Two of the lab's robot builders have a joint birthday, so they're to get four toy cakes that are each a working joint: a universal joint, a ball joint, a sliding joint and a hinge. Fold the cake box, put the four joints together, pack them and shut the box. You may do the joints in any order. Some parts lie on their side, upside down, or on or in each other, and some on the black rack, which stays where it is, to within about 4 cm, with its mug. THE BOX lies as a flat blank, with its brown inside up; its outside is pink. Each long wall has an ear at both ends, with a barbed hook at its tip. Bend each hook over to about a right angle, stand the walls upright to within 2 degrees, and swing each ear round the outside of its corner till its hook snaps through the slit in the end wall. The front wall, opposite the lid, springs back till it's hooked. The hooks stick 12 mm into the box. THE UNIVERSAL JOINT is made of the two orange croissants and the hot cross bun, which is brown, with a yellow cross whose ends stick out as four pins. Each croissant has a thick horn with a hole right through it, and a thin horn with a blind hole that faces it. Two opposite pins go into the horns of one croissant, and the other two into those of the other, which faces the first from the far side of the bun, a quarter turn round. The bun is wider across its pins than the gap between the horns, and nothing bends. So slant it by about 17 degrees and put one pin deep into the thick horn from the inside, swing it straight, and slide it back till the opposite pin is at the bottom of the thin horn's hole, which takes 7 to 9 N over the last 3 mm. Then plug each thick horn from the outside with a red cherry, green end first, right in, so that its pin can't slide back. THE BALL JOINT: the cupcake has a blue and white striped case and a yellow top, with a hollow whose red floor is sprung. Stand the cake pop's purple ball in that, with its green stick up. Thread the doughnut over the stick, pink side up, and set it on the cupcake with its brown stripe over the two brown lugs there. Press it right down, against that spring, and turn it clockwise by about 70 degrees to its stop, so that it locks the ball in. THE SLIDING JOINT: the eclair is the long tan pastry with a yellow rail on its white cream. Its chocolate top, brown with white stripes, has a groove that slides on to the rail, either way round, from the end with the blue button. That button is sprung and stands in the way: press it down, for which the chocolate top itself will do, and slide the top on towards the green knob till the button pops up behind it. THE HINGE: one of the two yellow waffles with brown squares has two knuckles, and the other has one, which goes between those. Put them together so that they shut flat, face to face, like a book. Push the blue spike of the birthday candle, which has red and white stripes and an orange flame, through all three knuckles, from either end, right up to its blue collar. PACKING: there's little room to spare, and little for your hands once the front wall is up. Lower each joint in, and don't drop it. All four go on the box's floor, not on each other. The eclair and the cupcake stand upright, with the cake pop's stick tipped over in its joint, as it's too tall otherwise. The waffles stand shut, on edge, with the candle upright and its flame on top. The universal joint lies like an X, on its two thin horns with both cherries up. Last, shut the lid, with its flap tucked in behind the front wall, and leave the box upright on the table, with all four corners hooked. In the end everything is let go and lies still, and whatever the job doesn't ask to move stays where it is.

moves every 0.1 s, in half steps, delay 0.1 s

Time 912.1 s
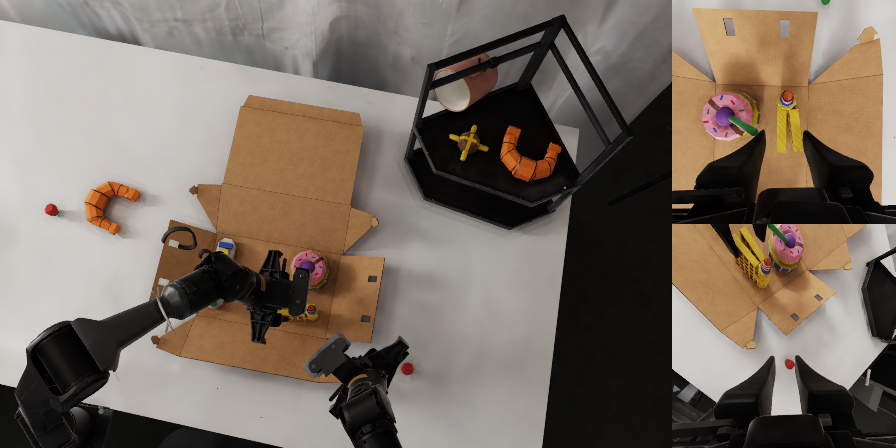C574 R515784273506592538572470562026 L477803300535594495484501401051

R500480496511538533500 L501508492
R500480498511538535500 L501510492
R500480498513538535500 L501510492
R500478500513538533500 L501510492
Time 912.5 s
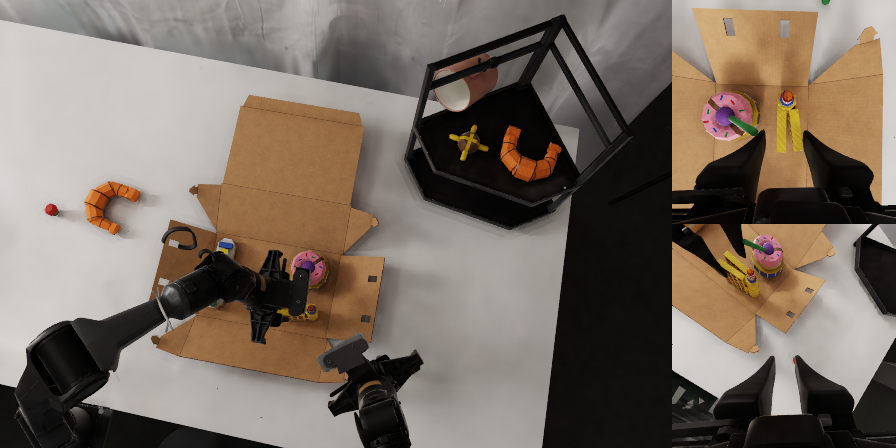C574 R517782272500591541588481544026 L477803300535594495484501401051

R500476502513538533500 L501510492
R502476502513538533500 L501508492
R500474504515538534500 L501508494
R498480504512526523500 L498504496
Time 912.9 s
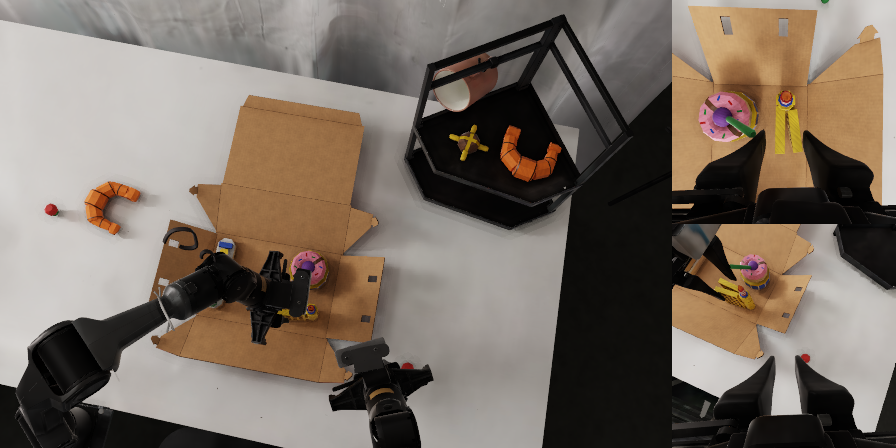C574 R517780271494589545597494523026 L478804299535594495484500401051

R497484506509514515500 L498504496
R497488508507506507500 L498502496
R497488508508502505500 L498502498
R497488508508502503500 L498502498
